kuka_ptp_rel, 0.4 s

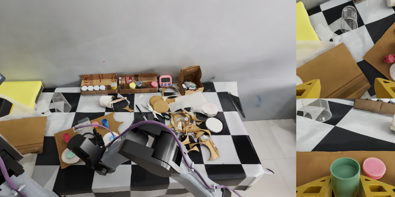R joints 66 133 73 32 41 18, 322 228 33, 87 34 -36, 37 -93 2, 23. L joints 49 102 106 -79 34 69, 312 446 245, 56 -22 -80, -41 -91 -4, 55. Camera -110 2 723, 66 -5 -75, -7 -100 0

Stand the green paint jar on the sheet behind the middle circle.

R: PTP_REL {A1 -0.15, A2 -0.15, A3 -0.06, A4 0.34, A5 -0.40, A6 -0.08}
R: GRIP(8.2)
L: PTP_REL {A1 0.38, A2 3.40, A3 5.91, A4 -3.14, A5 0.13, A6 1.14}
L: GRIP(56.3)
